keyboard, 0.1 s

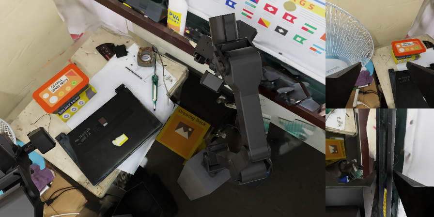R 183 663 414, 21 78 59, 46 -61 64, 27. L -398 709 167, -47 63 62, 80 1 60, 86. Camera 1000, 0 93 36, 100 0 0

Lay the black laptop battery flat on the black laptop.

R> a1 x14
